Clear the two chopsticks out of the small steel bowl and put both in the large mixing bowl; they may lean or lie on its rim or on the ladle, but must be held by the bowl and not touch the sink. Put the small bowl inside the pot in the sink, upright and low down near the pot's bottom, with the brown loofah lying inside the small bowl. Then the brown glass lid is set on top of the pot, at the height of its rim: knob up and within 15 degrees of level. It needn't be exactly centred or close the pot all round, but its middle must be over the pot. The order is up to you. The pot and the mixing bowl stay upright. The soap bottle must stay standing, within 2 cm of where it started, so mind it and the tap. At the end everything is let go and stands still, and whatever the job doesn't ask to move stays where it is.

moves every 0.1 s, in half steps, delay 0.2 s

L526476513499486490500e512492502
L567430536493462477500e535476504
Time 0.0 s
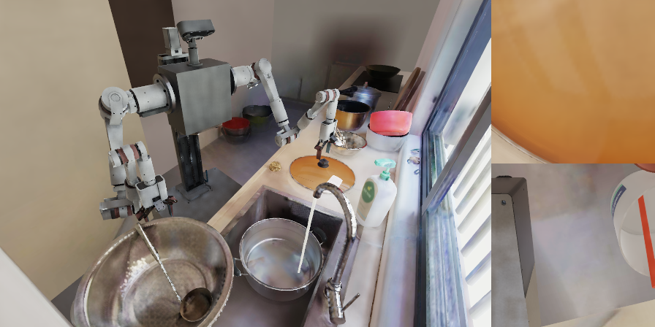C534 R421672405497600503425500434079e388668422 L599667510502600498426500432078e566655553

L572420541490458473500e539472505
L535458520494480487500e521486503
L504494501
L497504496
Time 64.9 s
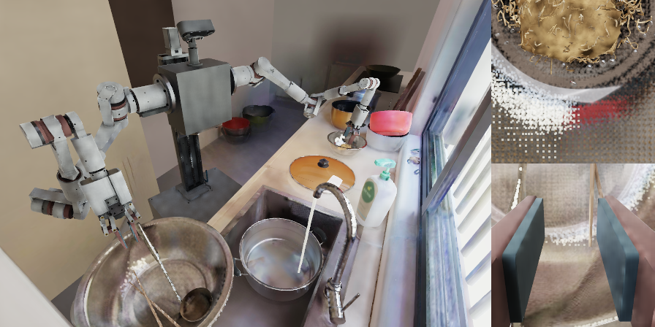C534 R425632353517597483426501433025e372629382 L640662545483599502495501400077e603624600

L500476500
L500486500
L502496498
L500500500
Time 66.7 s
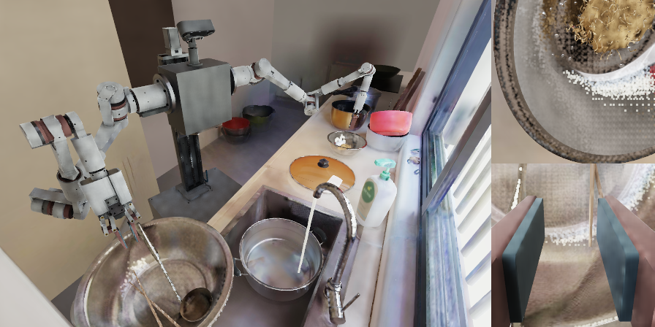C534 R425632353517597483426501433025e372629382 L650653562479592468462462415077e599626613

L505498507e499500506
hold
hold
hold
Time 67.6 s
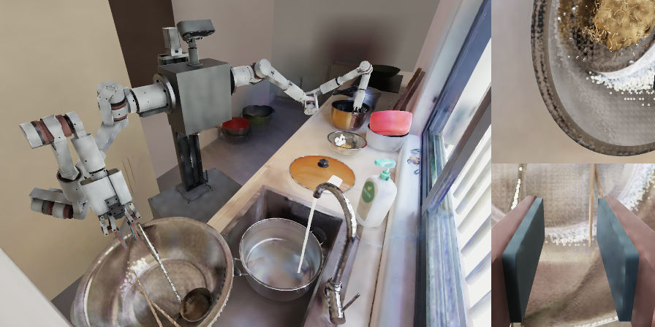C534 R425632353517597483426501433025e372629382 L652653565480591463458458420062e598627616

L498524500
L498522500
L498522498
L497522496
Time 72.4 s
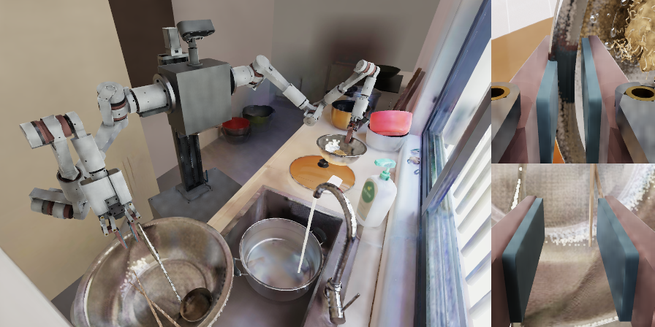C534 R425632353517597483426501433025e372629382 L616639492471589464445454431009e596627567

L280566269508502499492e398514350
L264544287503504496492e391502359
L273522322497504492492e392494381
L309504370493504493492e410492411
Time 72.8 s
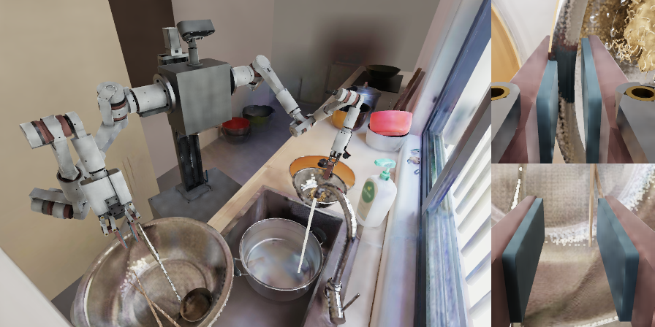C534 R425632353517597483426501433025e372629382 L578654446471590469448457426009e580631539

L377496425495504495492e443492447
L452496474e477494479
L491498495
hold
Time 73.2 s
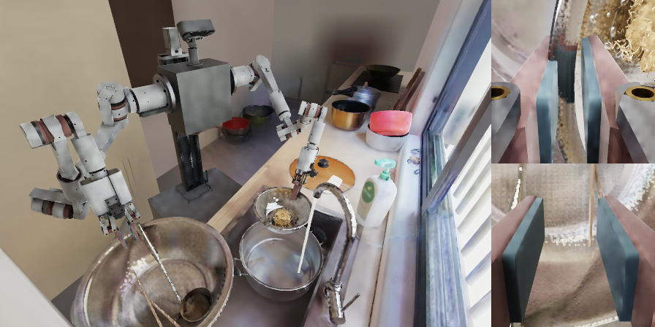C534 R425632353517597483426501433025e372629382 L545655422474591466444457429009e564630523

hold
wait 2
L499512492e496504501
L494548471500500502492e488508498
L491592449499500506492e477514495
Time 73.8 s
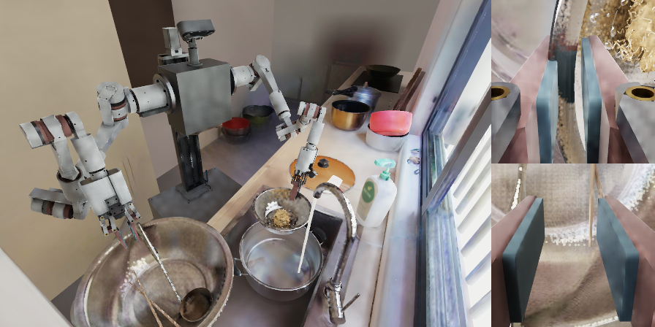C534 R425632353517597483426501433025e372629382 L545656422474591466444458428009e563630522

L490630441e469520494
L491656447e464520491
L491666459e462518491
L493656475504500497492e464516491
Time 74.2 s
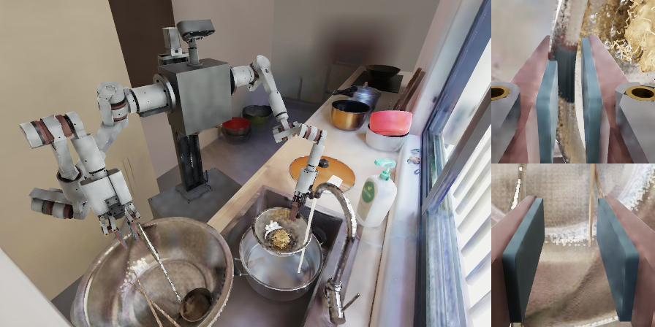C534 R425632353517597483426501433025e372629382 L545677410472589465446455429009e559632521

L492628489e471512492
L494578497502500498492e481510496
L496530501e494506501
L498506500
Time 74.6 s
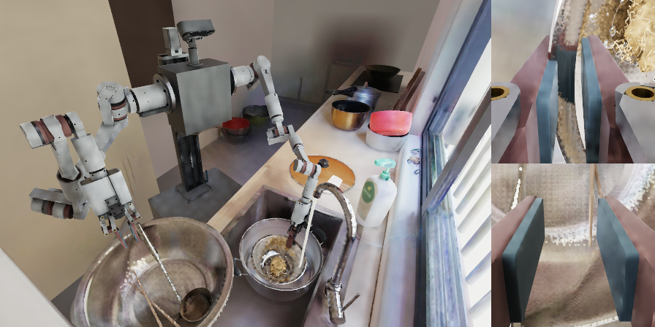C534 R425632353517597483426501433025e372629382 L544706405474590466445457428009e552635519

hold
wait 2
L500508500
L500518500
L500522500
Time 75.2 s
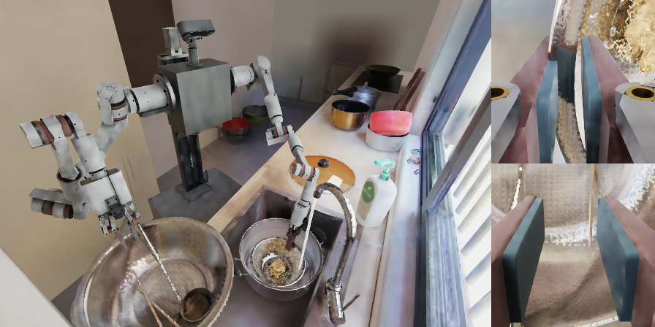C534 R425632353517597483426501433025e372629382 L543708405474591466445458428009e552636519

L498520500e515496504
L498518500e519494504
L504516501
L502514502
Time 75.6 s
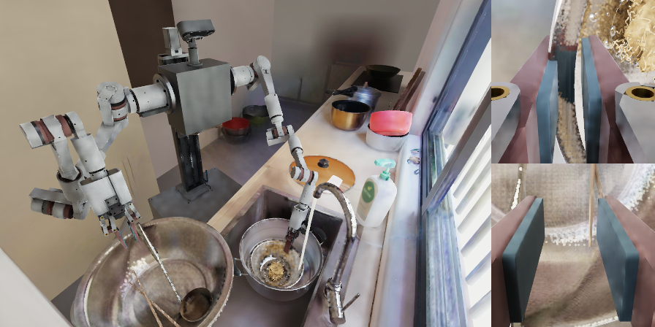C534 R425632353517597483426501433025e372629382 L542712405473590466445457429009e552635519

L502514500
L500510502500500498516
L499506504500500498516e511498505
L499506504500500500514e510496503
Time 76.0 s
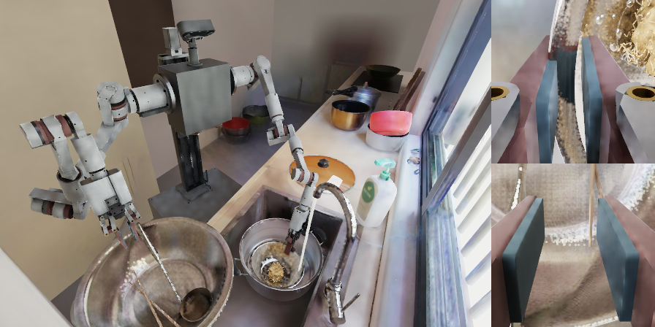C534 R425632353517597483426501433025e372629382 L543714404474590465444457429010e553634519

L504502501
hold
hold
hold
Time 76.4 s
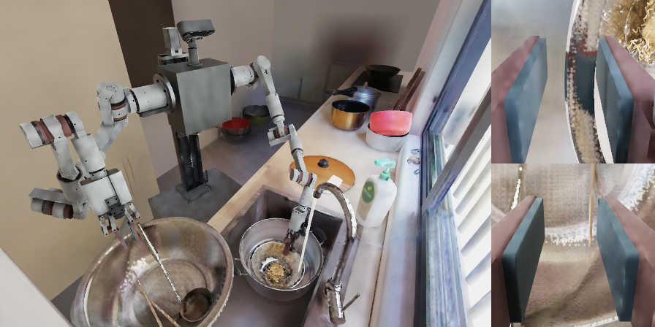C534 R425632353517597483426501433025e372629382 L543715405474590466444457429023e554635520

L503490504
L507482507
L507478507
L507476507
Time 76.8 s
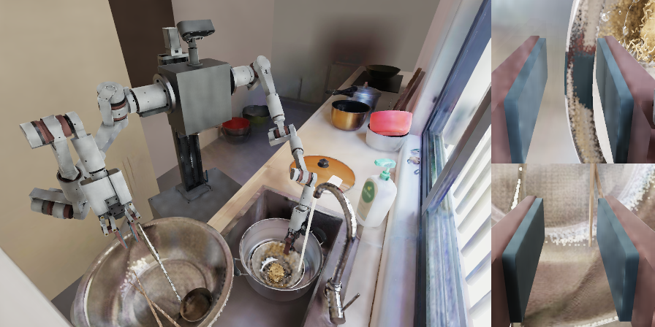C534 R425632353517597483426501433025e372629382 L543714405475590466444457429023e555635520

L504476503e525486505
L502476502e527482503
L506476501500502498517
L502476502500500500517
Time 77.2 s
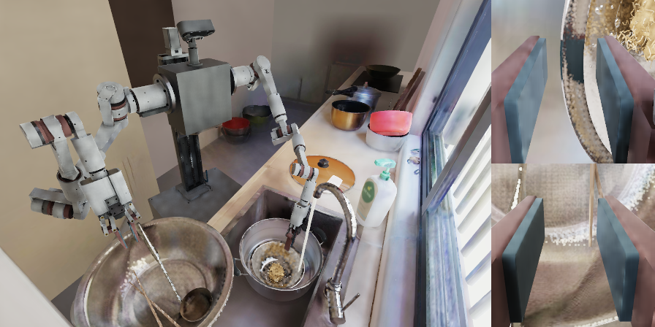C534 R425632353517597483426501433025e372629382 L544709407474590466444457429023e558634522

L500474500500500500512
L500474500
L502484500
L502496500
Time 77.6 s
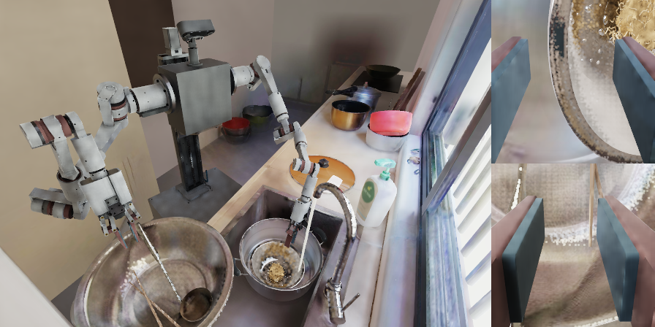C534 R425632353517597483426501433025e372629382 L544704407474590466444457429039e561632522

hold
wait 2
L502494502500504500500e504500501
L511474509496512497500e515500510
L525446519489524491500e532504526
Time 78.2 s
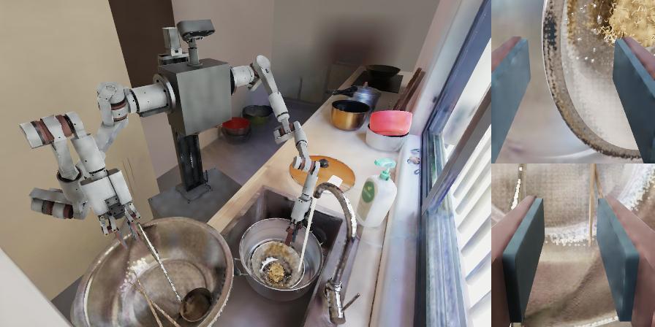C534 R425632353517597483426501433025e372629382 L544702407474590466443457429039e562632522

L536426532484536486500e543506537
L546410544482544482500e550506544
L550400556479550477500e555504551
L553396566477550475500e558502557
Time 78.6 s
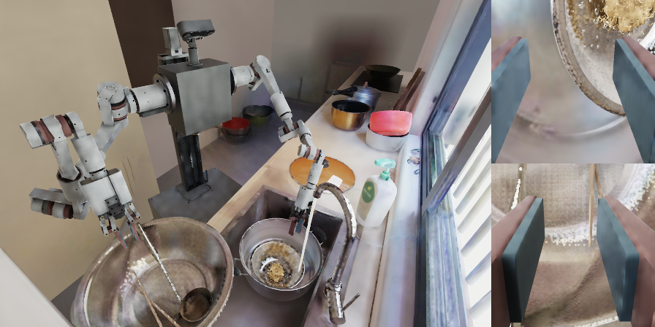C534 R425632353517597483426501433025e372629382 L550690412474590464426457448039e568632528

L550400574478550473500e554498557
L546410575482546472500e549496552
L539426567484538474500e540494545
L529444555489530479500e531496536
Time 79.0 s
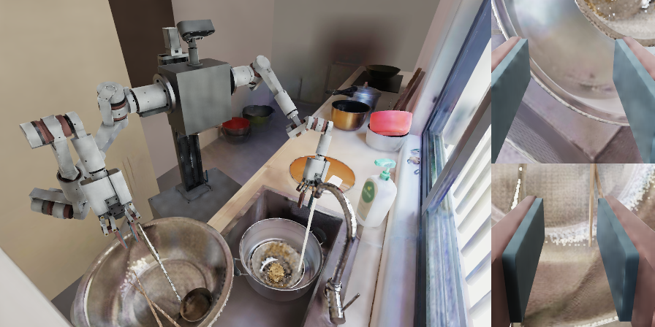C534 R425632353517597483426501433025e372629382 L559669427476589460406469487039e579632538

L517466536494518487500e517498522
L508486513497506494500e507500509
hold
hold
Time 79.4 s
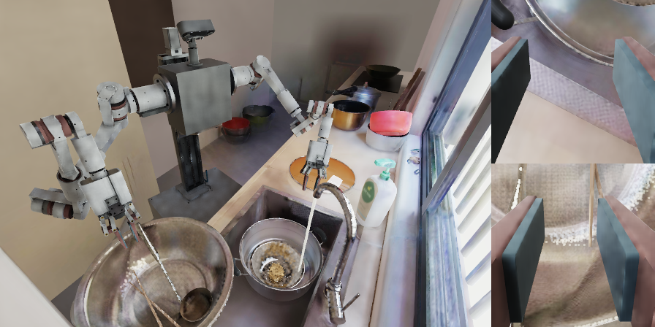C534 R425632353517597483426501433025e372629382 L564658436480589458402481507039e585631545

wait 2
L517500522500502500500e507508519
L561494579498508498500e527520565
L606484647495516493500e544528621
L629476699496520484500e549524659
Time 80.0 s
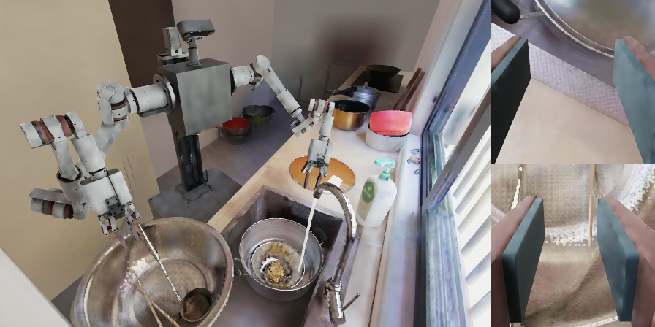C534 R425632353517597483426501433025e372629382 L568658441480589458402482509039e586632550

L621470714497522476500e542512666
L593470687499522474500e529500645
L555480624500514482500e516496595
L521492550499504494500e505498540
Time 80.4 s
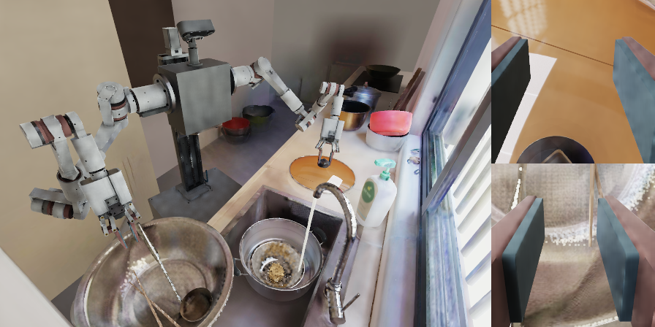C534 R425632353517597483426501433025e372629382 L591652481485590459404495526039e595636577

L505500509
hold
hold
hold
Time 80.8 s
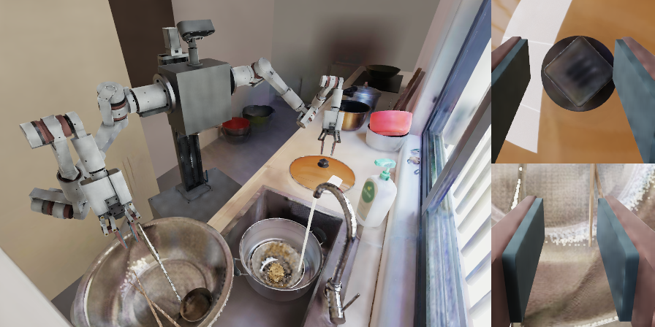C534 R425632353517597483426501433025e372629382 L596650492488591459405501530039e597636587

L498504500500516500520
L498508502500534500520
L503510504502536500514
L502510502502536500500
L502510502500536500500
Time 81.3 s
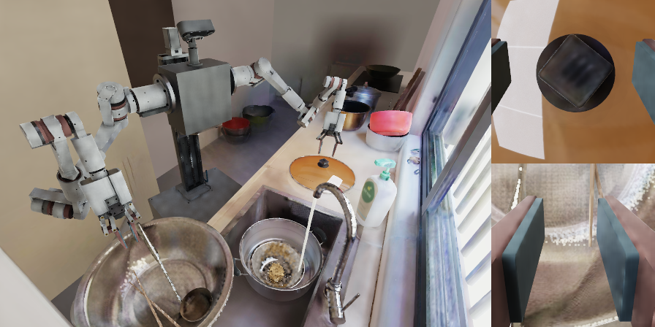C534 R425632353517597483426501433025e372629382 L595652492481591462411500546056e597634587

L502510502500536500500
L500510502500536500500
L500508502500536500500
L500508502500536500500
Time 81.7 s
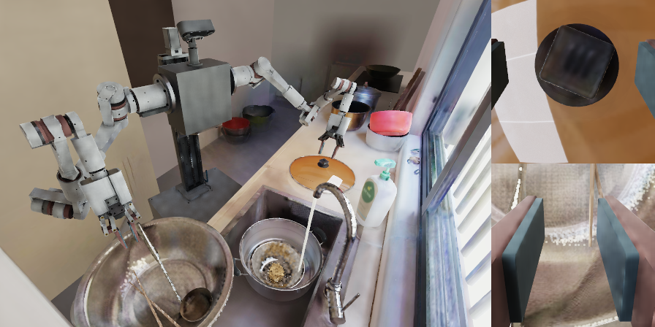C534 R425632353517597483426501433025e372629382 L596654492472591469427501569057e599631585

L498508500500536500500
L498510500502534500500
L498510500502532500500
L498516498500518500500
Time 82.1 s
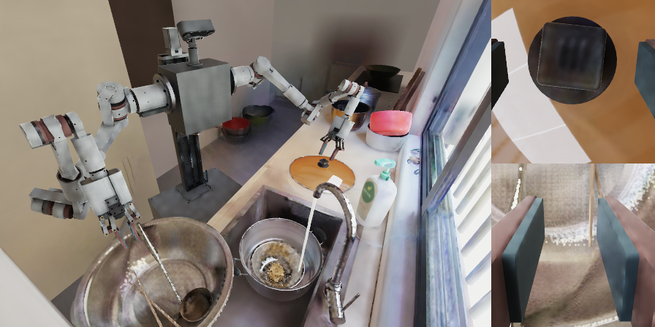C534 R425632353517597483426501433025e372629382 L595657493465591479449500586057e601628581

L496520497
L496514501
L496512499
L494516497
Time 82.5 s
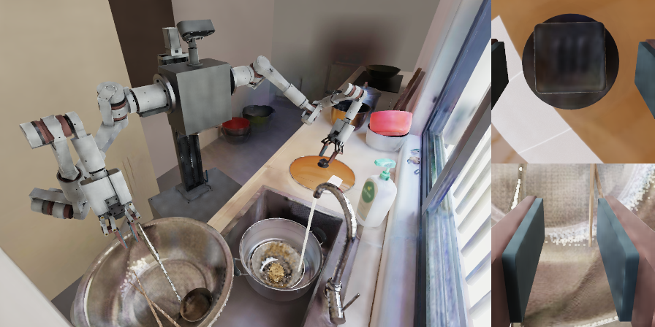C534 R425632353517597483426501433025e372629382 L595660493463591483459500591057e601627579

L494516499
L496508501500500500460
L498502500500500500460
L500500500500500500460
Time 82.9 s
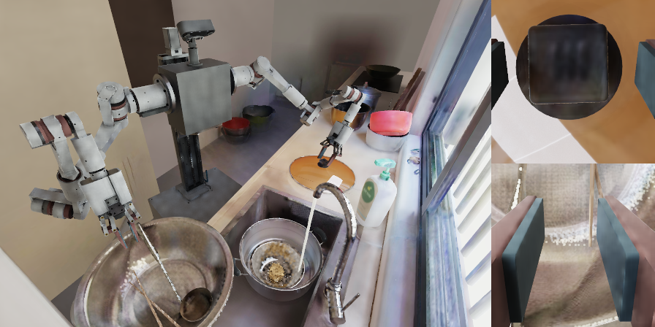C534 R425632353517597483426501433025e372629382 L594662493463591483459500591053e600628579

L500500500500500502466
L500500500502500502465
L500500500502498500465
L500490500
